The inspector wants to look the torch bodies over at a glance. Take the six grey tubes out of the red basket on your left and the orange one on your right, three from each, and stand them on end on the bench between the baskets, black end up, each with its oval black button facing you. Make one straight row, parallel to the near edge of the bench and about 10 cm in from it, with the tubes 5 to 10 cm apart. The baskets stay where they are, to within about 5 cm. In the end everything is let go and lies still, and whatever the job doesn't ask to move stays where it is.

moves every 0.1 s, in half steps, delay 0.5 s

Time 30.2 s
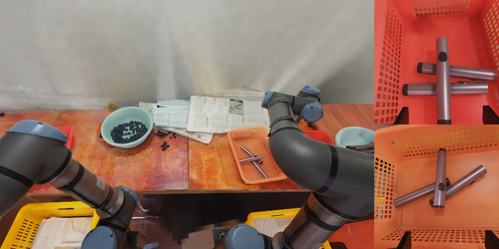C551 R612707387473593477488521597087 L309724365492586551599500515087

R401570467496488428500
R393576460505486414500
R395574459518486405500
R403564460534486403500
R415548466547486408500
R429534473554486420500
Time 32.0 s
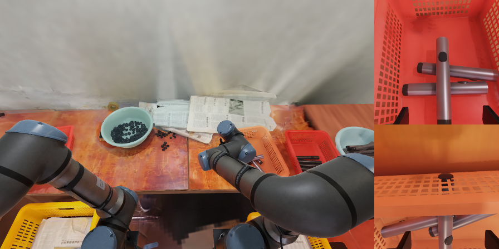C551 R585724377554584505491500600087 L309724365492586551599500515087

hold
R501500502495502504500
R510500502486504511500
R519498508472506523500
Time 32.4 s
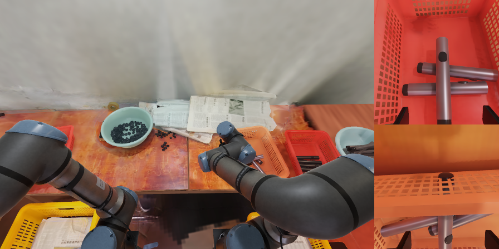C551 R585724377554584506490499599087 L309724365492586551599500515087

R533492512459510538500
R551482518451512557500
R567468526450512574500
R583452533455514588500
R598436539467514596500
R611424542481514598500
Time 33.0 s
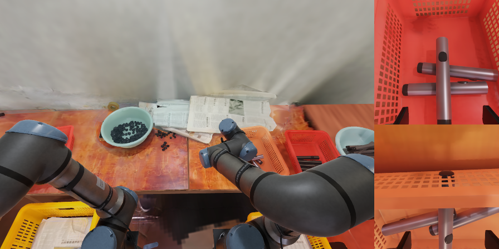C551 R586724378549587498492507599087 L309724365492586551599500515087

R615418541495514592500
R609422536505514579500
R588436526509512559500
R559456516507508538500
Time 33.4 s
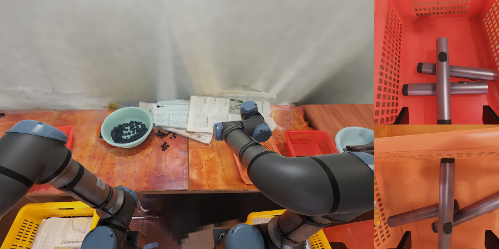C551 R593721380525595479492524597087 L309724365492586551599500515087

R536474509505504522500
R517488505503502510500
R507496502
hold
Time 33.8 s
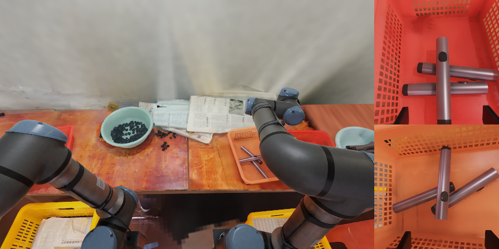C551 R608710386483595474488525596087 L309724365492586551599500515087

hold
hold
hold
hold
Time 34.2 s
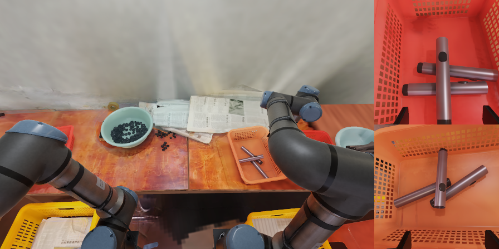C551 R612707387474594476488521597087 L309724365492586551599500515087

R492506499499500496500
R474520493496496485500
R446540484492494468500
R421556476491490448500
R402570468496488428500
R395576462505486414500
R395572459518486405500
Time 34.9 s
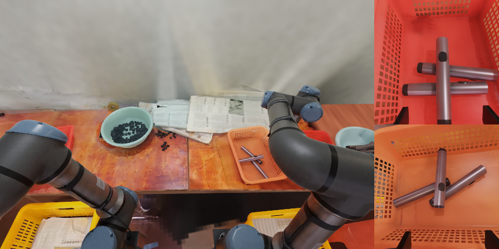C551 R612708387474594476488521597087 L309724365492586551599500515087

R403562460533486404500
R414548464547486408500
R428532471554486420500
R444520478554486436500
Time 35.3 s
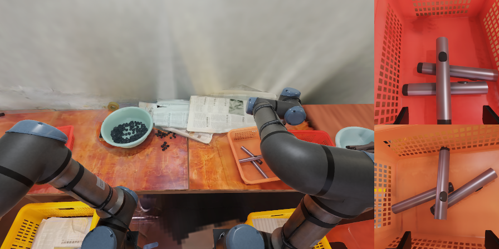C551 R603714385492596472489527596087 L309724365492586551599500515087

R460510486546490455500
R478502492531492472500
R489500496520496484500
R496498498511498491500
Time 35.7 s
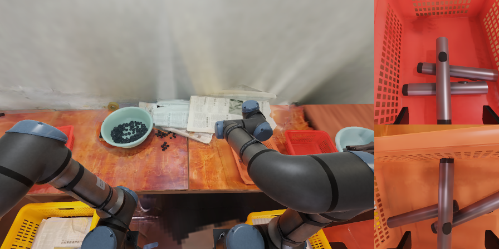C551 R591722380532593483493520598087 L309724365492586551599500515087

R499498498505498496500
hold
hold
hold
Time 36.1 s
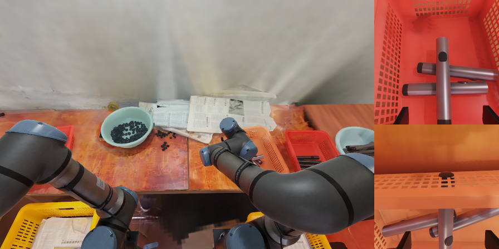C551 R585724378552585503491502600087 L309724365492586551599500515087

hold
hold
hold
R503500500497502503500
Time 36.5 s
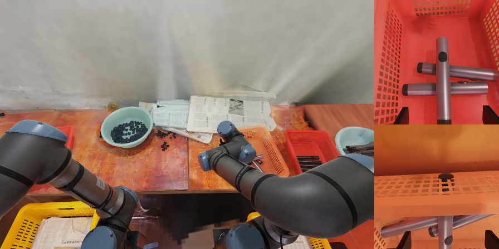C551 R585724377554584505490500600087 L309724365492586551599500515087

R510500502488504510500
R519496508474508521500
R533492512459510538500
R549482519451512557500
R565468527450512574500
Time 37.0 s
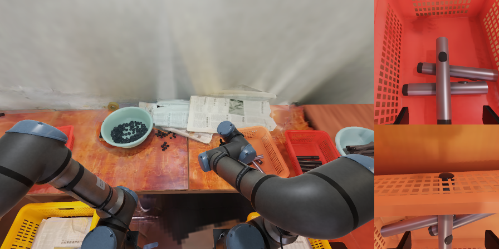C551 R585724377554584505490500599087 L309724365492586551599500515087

R583452533455514588500
R598436539467514596500
R611424542481514598500
R615418541495514592500
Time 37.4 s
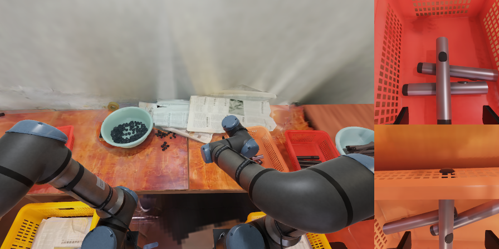C551 R587724378547588496492509599087 L309724365492586551599500515087

R607422534505514579500
R588438526509512559500
R559458516509508539500
R534476511505504522500
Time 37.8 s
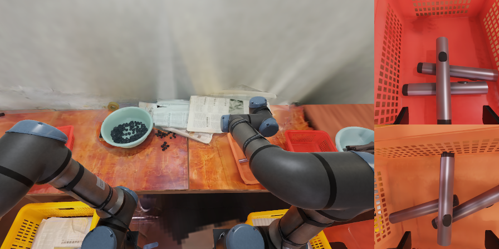C551 R598718382509596474491527596087 L309724365492586551599500515087

R518488506503502510500
R507494505
R501498502
hold
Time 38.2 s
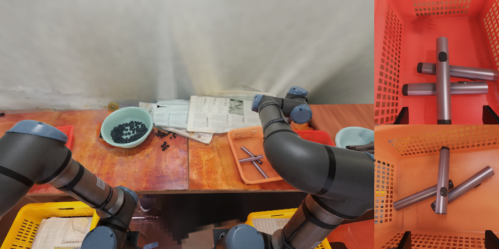C551 R609710386480595474488524596087 L309724365492586551599500515087

hold
hold
R492508499497500497500
R472522494496496485500
